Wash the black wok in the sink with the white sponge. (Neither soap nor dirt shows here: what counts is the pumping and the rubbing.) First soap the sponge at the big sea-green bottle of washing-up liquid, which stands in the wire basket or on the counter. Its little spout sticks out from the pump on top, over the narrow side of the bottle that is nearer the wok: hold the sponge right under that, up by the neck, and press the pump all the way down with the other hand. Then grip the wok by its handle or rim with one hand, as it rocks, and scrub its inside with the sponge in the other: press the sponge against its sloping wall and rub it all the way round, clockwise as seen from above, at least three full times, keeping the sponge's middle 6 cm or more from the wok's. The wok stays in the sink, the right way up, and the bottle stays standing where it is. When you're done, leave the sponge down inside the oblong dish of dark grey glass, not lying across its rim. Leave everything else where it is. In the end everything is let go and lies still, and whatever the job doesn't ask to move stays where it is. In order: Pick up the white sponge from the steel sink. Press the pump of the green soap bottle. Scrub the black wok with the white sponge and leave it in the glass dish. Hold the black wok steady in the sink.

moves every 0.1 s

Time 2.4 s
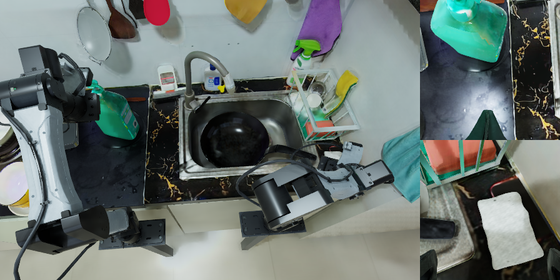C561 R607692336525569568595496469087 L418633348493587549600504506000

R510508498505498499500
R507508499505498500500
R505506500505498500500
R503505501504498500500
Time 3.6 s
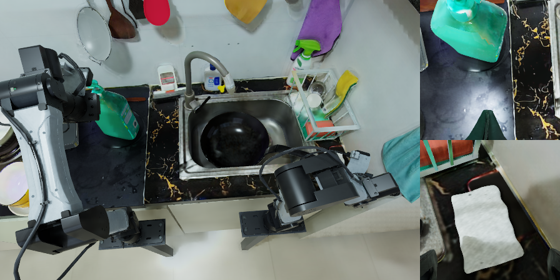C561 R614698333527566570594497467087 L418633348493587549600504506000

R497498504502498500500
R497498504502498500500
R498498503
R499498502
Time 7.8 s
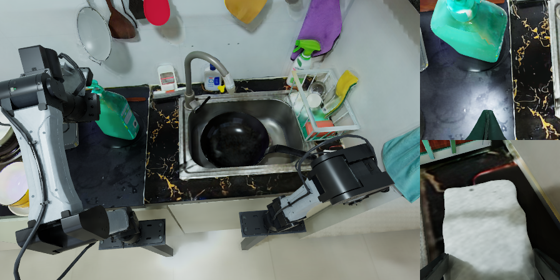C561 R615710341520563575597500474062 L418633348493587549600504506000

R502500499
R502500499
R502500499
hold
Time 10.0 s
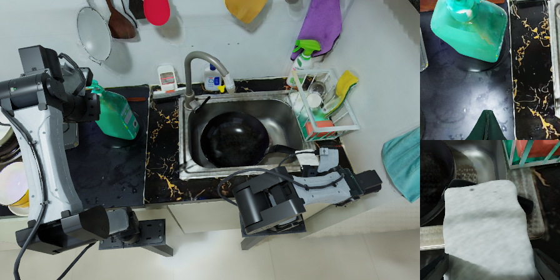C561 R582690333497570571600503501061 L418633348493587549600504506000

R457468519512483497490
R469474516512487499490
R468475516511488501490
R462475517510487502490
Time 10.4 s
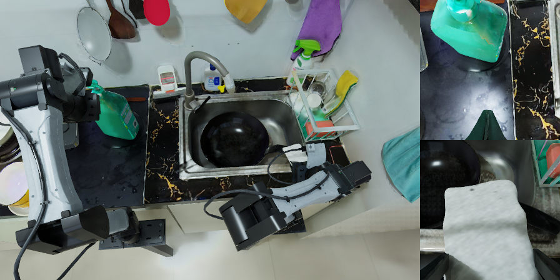C561 R572685335489569572599500515061 L418633348493587549600504506000

R455471518510486502490
R466476514509491504490
R465478513507492506490
R461478514506490506490
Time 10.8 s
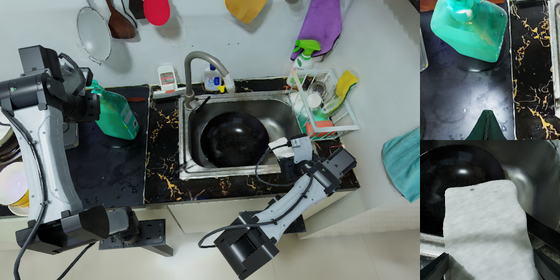C561 R560681338480567571596498528061 L418633348493587549600504506000

R455476516506489506490
R466478513506493506490
R466478512505494507490
R462478513504493507490
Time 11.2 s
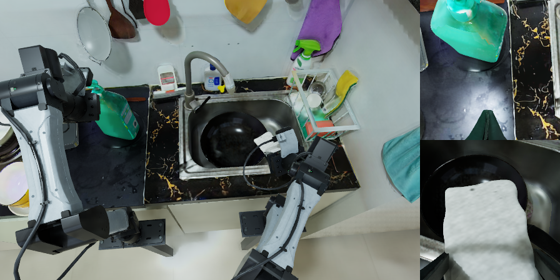C561 R548678342472566570592497540061 L418633348493587549600504506000

R456476513504490507490
R467479510503494507490
R467479510503495507490
R462479512503493506490
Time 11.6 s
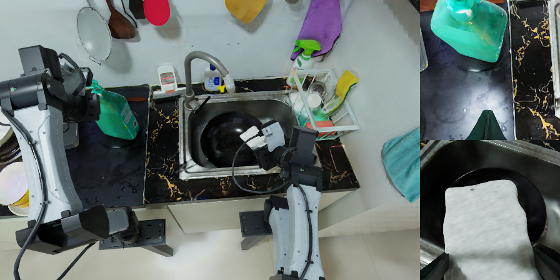C561 R537674346464564568587497549061 L418633348493587549600504506000

R456478512502490506490
R467481509501493506490
R467481509501493506490
R461478511503491506490
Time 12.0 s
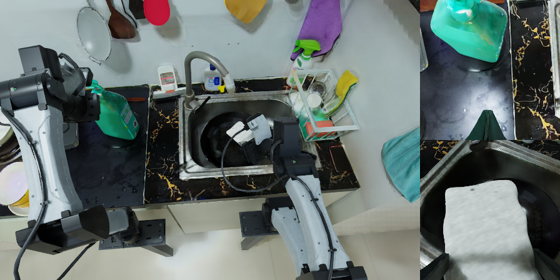C561 R526671349457565563582498557061 L418633348493587549600504506000

R454476512503488507490
R464479508502491507490
R464480507502491507490
R458477508503489507490
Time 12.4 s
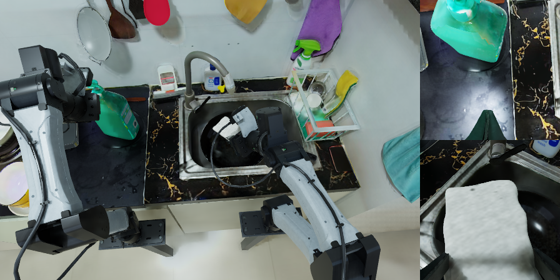C561 R516669353451565559576499565061 L418633348493587549600504506000

R451474509503486507490
R462478506502489506490
R462478505502489506490 L497500508
R457476506502487507490 L494499515500498499500
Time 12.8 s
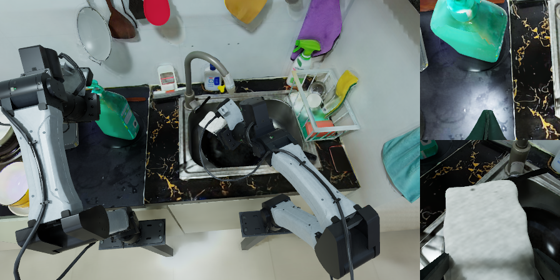C561 R505666357446565554570499572061 L418634349493587548600504506000

R450474508502485507490 L491498522
R460477504502488507490 L492494520502498499500
R459477503501487507490 L488490527504496499500
R455476503501486507490 L486488534505495498500
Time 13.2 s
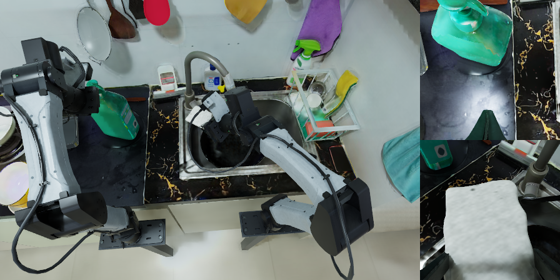C561 R494663361441565549563499578061 L415635355493588546600503508000

R448475505501483508490 L483489542504495497500
R460478500501486508490 L488493531503496497500
R459477499501485508490 L489492531503496497500
R455475500502484507490 L488488534504496497500
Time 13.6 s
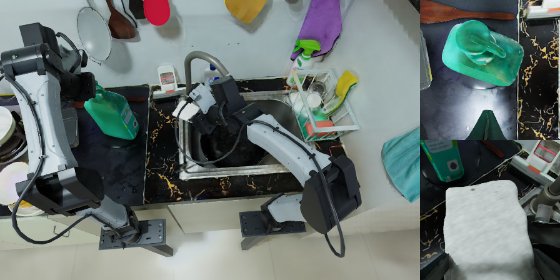C561 R483660365437564544557499582061 L410634366493588547599502512000

R447475501502481507490 L485489540504495496500
R458480497501484507490 L490495529502496496500
R459480496501484507490 L494496521502497496500
R455478497501484507490 L496493515503498497500
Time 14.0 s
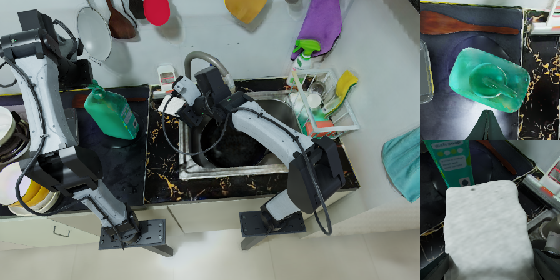C561 R472657369432563538549499587061 L406634375492588547599500516000

R448477499500482507490 L496491516504498497500
R458482494499484506490 L497494512502498497500
R458483494499485506490 L499496508501498497500
R455482495500485506490 L500496505502499497500
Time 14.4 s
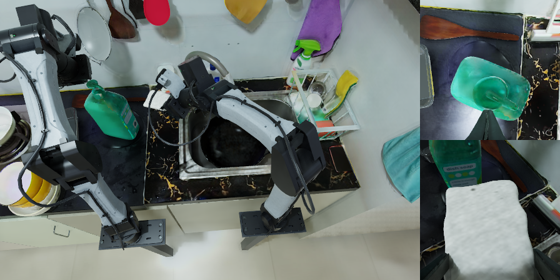C561 R460655373429562533541499591061 L405633378493588547599499517000

R450481497500484506490 L500496504502499498500
R460485493499486505490 L500496504502500498500
R464487492499488505490 L500495504
R467487492499490506490 L500497503
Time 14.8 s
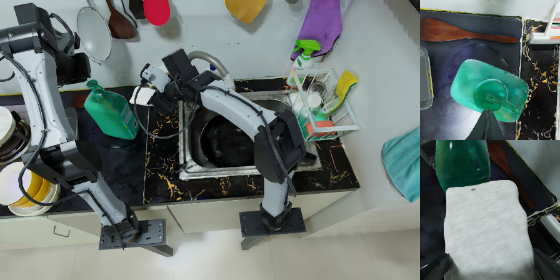C561 R450653376427562528535499594061 L405632379493587548598498517000

R467488492499491506490
R475491489498492505490
R478491489498493505490
R480490490498494505490
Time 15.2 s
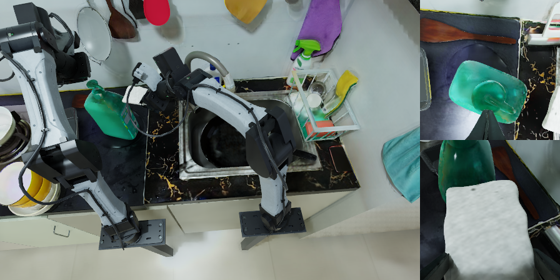C561 R444653377426561527532498595061 L405632379494587549598497517000

R480490491498494505490
R481491491498495504490
R482492491497495504490
R482491491497495505490
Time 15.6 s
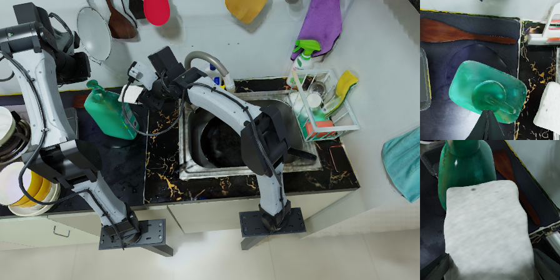C561 R441653378425561526532498595061 L405632379494587549598497517000

R482491491498495505490
R484491490498495505490
R486491489498495504490
R488490489498495505490
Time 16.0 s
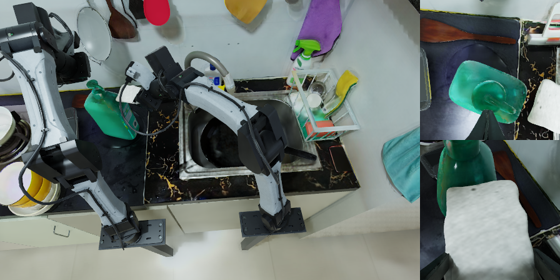C561 R439654378425561526532498595061 L405632379494587549598497517000

R489490489497496505490
R490491488497495504490
R490491488497495504490
R491492489498495504490
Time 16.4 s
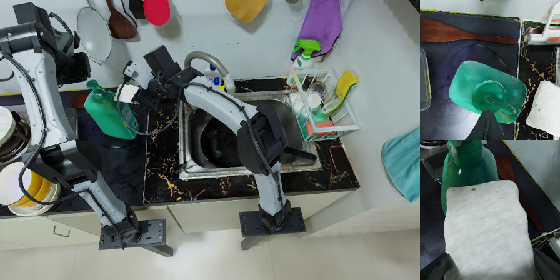C561 R438652377424560525531499595061 L405632379494587549598497517000

R493495491498496503490
R496497495498498502490
R498498498
hold
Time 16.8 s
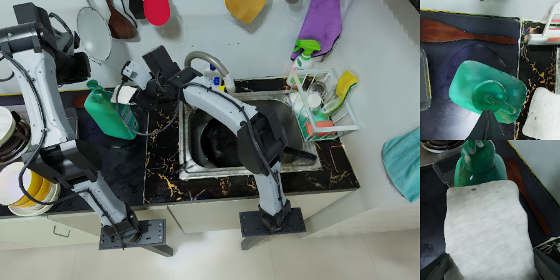C561 R436651375422559522528501596061 L405632379494587549598497517000

hold
hold
hold
R491503501 L500511505
R483505501 L500520510
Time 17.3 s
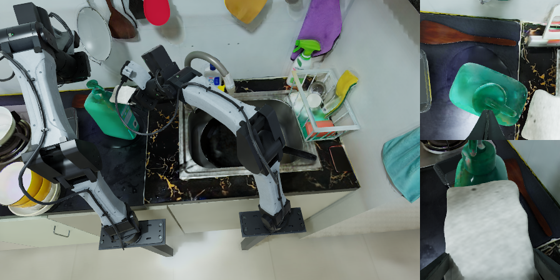C561 R435652375422559521528502596061 L405633381494587550598497517000

R481506500 L501525509
R483506502 L503520502
R486503506 L503512498
R492501507502503500490 L504505496
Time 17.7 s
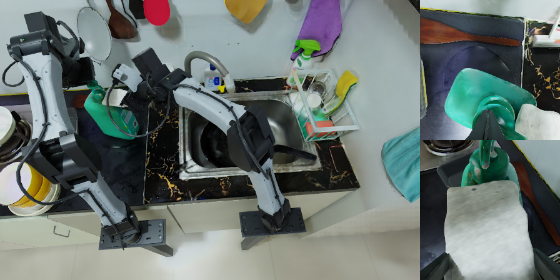C561 R428654375421559520526503596060 L404640383494587548598497518000

R498500505502502500490 L504505494
R500500504 L504509495
R501499504 L504511495
R501500504 L504514495
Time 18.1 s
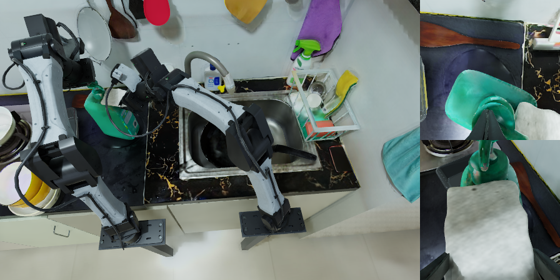C561 R428654375421558520527503596060 L404640383493586551598497518000

R501500504 L504517495
R501500503 L504520495497499499500
R502500502 L504521495496499499500
R501500501 L504518495496500499500
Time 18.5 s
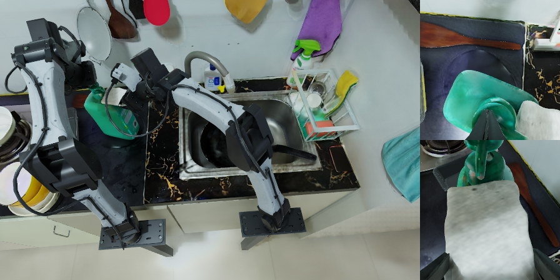C561 R428654376422558522528501596060 L404642383493585552598497518000

L504514495496500499500
L504512495497500500500
L504512495497500500500
L504512495496500499500
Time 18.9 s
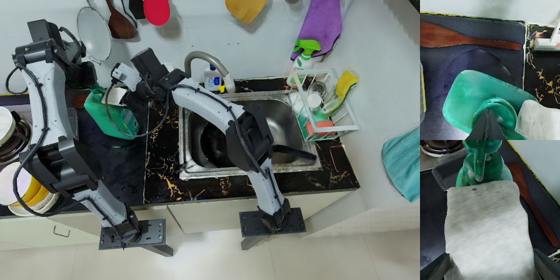C561 R428654376422558522528501596060 L404642383493585552598497518000

L504512495496500499500
L504511496496500499500
L503509496
L503508497
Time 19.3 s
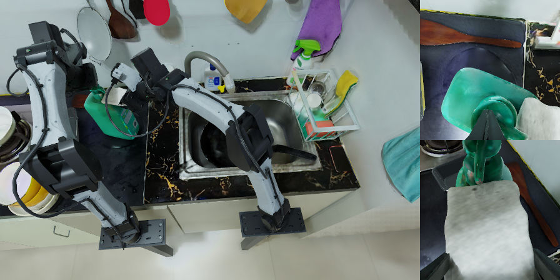C561 R428654376422558522528501596060 L404643382493586551598497518000

L503508498
L502507499
L502506500
L502506500
L502506500
L502506500
L502506500
L502506500
L502506500
L502506500
L502506500
L502495500
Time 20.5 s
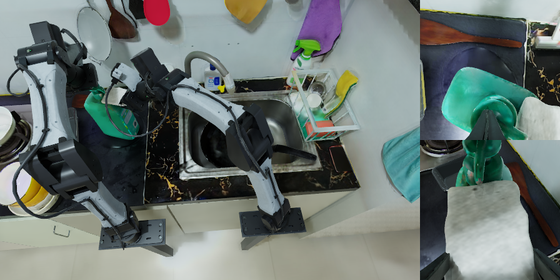C561 R428654376422558522528501596060 L404643382493586551598498518000

L502483500
R511500497 L501472502
R522501494 L498461508504500501500
R533500487500506500490 L499462504507499502500
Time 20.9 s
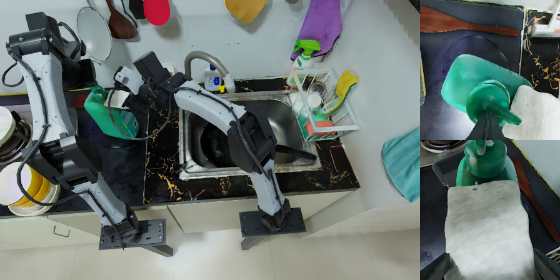C561 R431656374422559522528502596060 L406639380495590543598496519000

R539498481500512500490 L502468498508499503500
R535496485500515500490 L502473495508498503500
R531500488500520501490 L504476490508498504500
R526508485500524501490 L506479483508497504500
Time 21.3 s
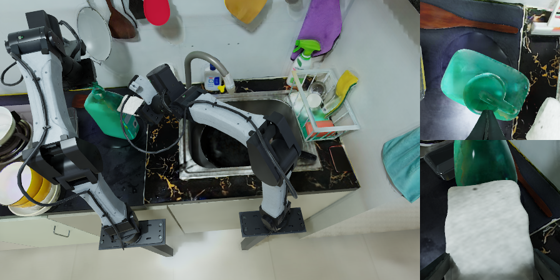C561 R442659368426559532540501591060 L407638377494590542598497520000

R524521483499527499490 L507484480508497504500
R523526486498530499490 L506488481508497504500
R522527490499532499490 L506494482507496503500
R523528492499533499490 L506497482507496503500
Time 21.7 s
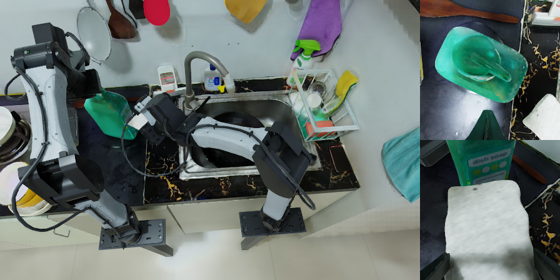C561 R446670360438562547560500580060 L411641370492590543597498522000

R522528494500533500490 L506499483507496503500
R521528495501532501490 L506499483507496503500
R517518500502526502490 L504494490507497503500
R516523501501524501490 L503495490506497503500
